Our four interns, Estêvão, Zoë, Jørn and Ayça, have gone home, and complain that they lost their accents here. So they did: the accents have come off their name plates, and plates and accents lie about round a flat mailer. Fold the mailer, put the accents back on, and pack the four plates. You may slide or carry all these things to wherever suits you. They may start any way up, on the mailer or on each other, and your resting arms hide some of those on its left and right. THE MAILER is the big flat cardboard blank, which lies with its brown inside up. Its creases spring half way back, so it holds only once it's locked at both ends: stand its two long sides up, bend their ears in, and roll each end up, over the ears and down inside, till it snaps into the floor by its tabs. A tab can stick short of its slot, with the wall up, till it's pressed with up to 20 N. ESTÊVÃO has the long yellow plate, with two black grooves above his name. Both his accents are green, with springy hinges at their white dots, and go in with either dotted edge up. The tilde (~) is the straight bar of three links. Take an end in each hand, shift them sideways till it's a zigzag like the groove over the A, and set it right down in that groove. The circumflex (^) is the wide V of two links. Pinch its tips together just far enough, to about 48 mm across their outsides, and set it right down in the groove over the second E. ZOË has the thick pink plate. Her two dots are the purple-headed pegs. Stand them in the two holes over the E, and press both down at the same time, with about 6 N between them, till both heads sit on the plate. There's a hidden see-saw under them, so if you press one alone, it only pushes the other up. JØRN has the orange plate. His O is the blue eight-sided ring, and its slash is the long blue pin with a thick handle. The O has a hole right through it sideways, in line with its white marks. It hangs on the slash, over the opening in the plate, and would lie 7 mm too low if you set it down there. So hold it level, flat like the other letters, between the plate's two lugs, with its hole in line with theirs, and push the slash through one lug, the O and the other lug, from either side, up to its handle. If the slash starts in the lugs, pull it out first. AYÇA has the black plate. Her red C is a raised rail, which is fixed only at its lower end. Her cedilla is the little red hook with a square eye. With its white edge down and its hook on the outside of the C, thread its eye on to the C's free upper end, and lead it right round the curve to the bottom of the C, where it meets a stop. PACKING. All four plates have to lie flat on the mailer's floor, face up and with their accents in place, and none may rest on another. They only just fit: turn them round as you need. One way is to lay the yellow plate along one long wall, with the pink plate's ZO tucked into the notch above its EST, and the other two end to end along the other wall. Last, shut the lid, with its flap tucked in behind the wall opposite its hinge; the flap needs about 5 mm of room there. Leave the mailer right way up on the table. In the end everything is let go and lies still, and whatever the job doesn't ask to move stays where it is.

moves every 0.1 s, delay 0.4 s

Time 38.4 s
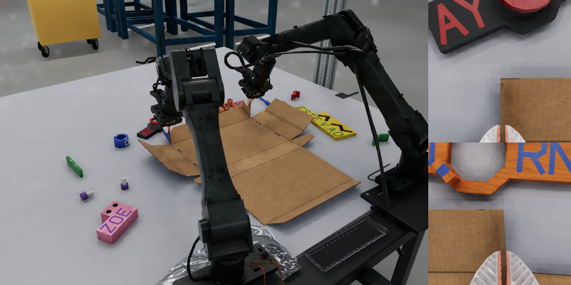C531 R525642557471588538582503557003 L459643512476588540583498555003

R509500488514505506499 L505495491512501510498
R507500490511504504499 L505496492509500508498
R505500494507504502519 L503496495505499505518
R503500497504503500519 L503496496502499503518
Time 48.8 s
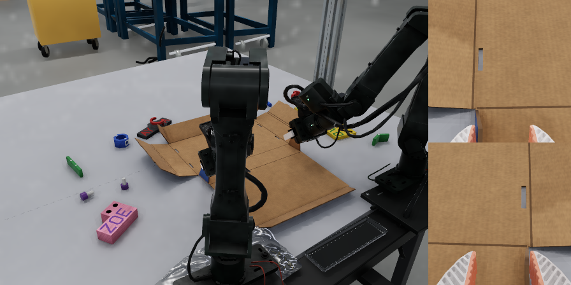C531 R552643502455566561583506555034 L493643464467566568587494549033

R514506501502503497488 L497506496498499501488
R515506502501503498488 L497506495498499501488
R516506502501502498490 L495506495498500500489
R516505503501502497492 L494505495498500500491
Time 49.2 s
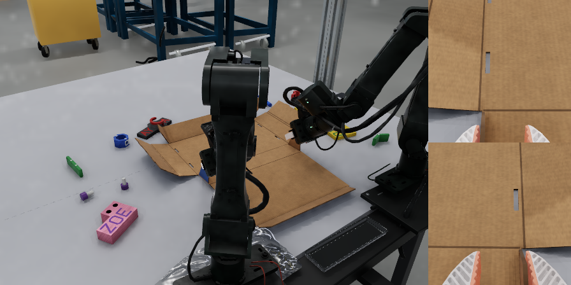C531 R552643503458564565585503553027 L492643464462564567586498551027

R513504501501501498494 L497504497499500500494
R510504500500501498495 L501502499500501500495
R508504497 L503501500
R506504497 L504502500
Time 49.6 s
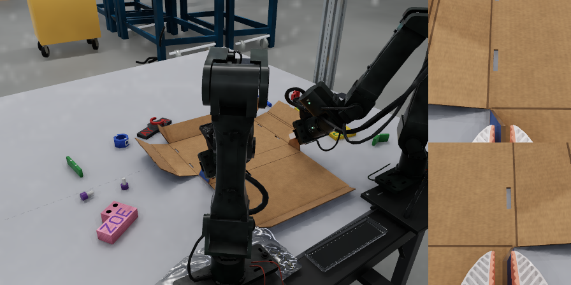C531 R554644503459563566585502552007 L490644463460564566585499552005

R506504497 L503502500
R506504497 L503502500500500498504
R506505496499501499504 L503502500
R506504497 L503502501
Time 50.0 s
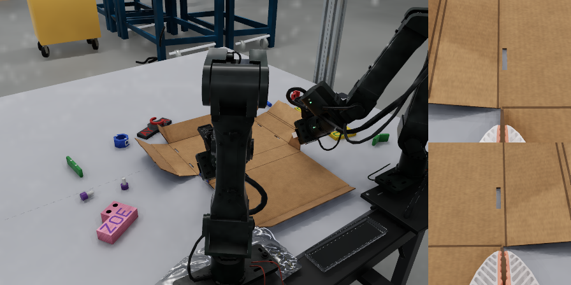C531 R556644504460563567586500551003 L489644462459564566586501552003

R506504497 L504501501
R506504496 L504501501
R506505496 L503501501
R506504497 L503501501
R506505496 L503501501
R506504496 L504501501
R506505496 L503502501
R506504496 L503501501
R506505496 L503501501
R506505496 L503501501
R506504496 L503501501
R506505496 L503501501
R506504496 L503501501
R506504496 L502501501
R506505496
R506504496
R506504496 L502501500
R506504496 L502501500
R506505496
R507504495497500498500 L502500499498499497500
R508504495495500496500 L503500498496499496500
R509501493490500494500 L505498498492499494500
R509500492487500492500 L507497497488500492500
R509499492485500493500 L508497496487500491500
R508500491484500493500 L507497495487499491500
R507500491483500493500 L506497496486499490500
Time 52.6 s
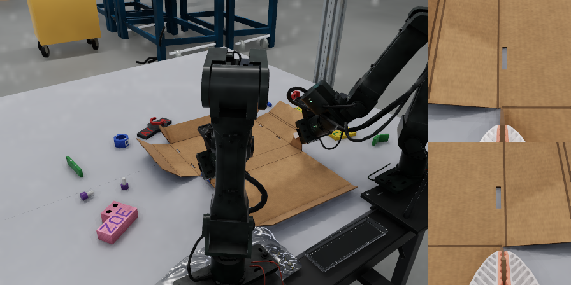C531 R557643504462566565586499551003 L490644462462567564586500551003

R506500491483500493500 L505498496486500490500
R506500492483501493500 L505498497486500490500
R506500493484501492500 L505499499486500491500
R505500495485501492500 L504500500486500491500
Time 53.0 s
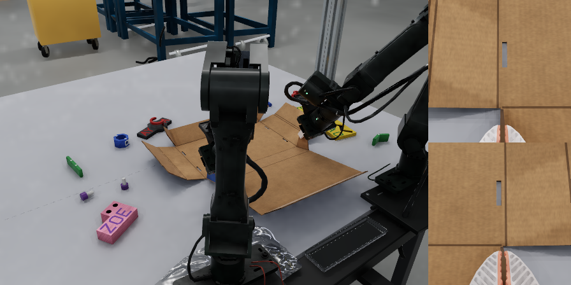C531 R560643501470580553586498552003 L494642459469580551586500551003

R505500496485501492500 L504500501486500491500
R504501496485500492500 L504500500486500491500
R504501496485500492500 L504501501486500492500
R505501496485500492500 L504502501486500491500
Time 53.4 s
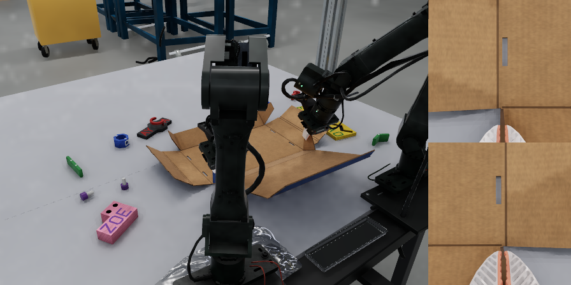C531 R564642498481592534585499552003 L497642456481593532586500552003

R505502495484501492500 L504502501486500491500
R504502495484501492500 L504503500486500491500
R504503494484501491500 L504504500486501491500
R505503494485501491500 L504505499486501491500
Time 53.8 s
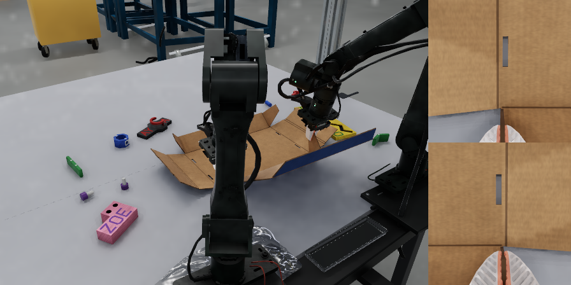C531 R566642496491598516585499552003 L499641454492599515585499552003

R506504494485501491500 L505505499486501491500
R506504494484501491500 L506506499485501491500
R506505494484501491500 L506507499485501490500
R506506494484502491500 L505508499485500490500
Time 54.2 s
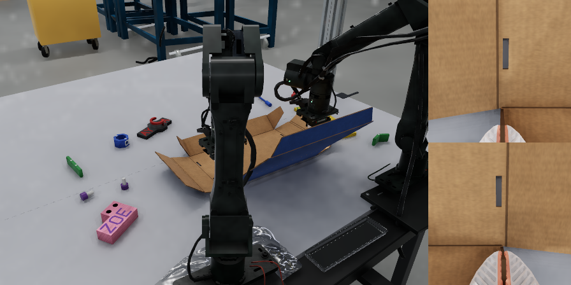C531 R568642494502600499585499553003 L501641452502600497585499553003

R507506493484502491500 L505508497485500490500
R507506492484501490500 L506509497485500490500
R507506492484501490500 L506510496485500491500
R506506494487501492500 L504509498488501492500
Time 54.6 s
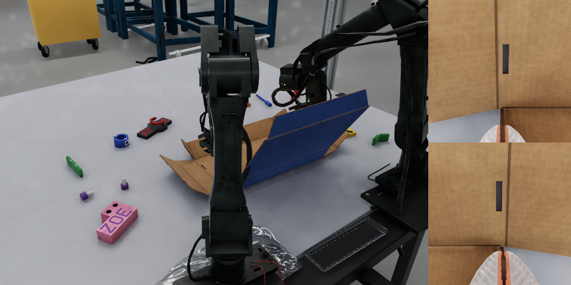C531 R571643492513597481585499553003 L504642450513597479585500552003

R505505495490502494500 L503508499491501494500
R503503496494501496518 L501507501495501497500
R501502497497501497518 L499506501498500498500
R501502498498501498511 L499505502
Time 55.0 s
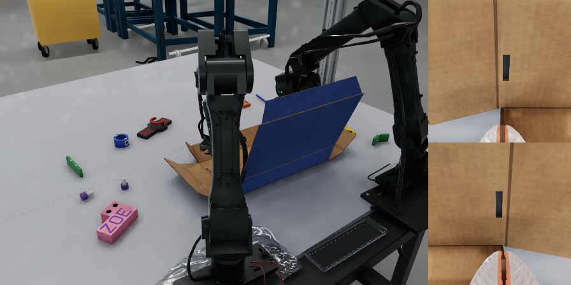C531 R573644490522592466585499553003 L506643448522591465585500553003

R501502498 L498504501
R501502498 L498504501
R501502498 L498505501
R503502500498501498507 L498505501
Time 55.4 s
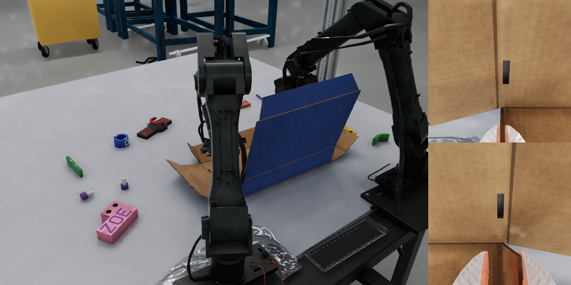C531 R573645489524589462585500553019 L507644448525589461585500553003

R505502501498501498507 L498504501
R507503502499501498510 L498504501
R508503502499500498507 L498505501
R509503502499499498511 L498505501
R510503502499499498508 L498504501
